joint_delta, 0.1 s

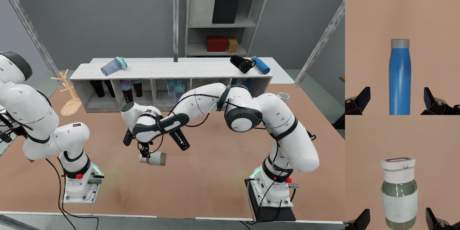R joints 80 45 1 -75 -1 108 -4, 109 148 122, -2 -21 -98, 100 -7 -1, 89. L joints 30 -6 36 -155 8 149 -89, 162 891 113, -1 0 -100, 52 85 -1, 87. Camera -441 -3 967, 71 2 -70, 2 -100 -1

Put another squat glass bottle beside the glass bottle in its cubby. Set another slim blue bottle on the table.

R500498500481500518500500 L487525507495467529524491
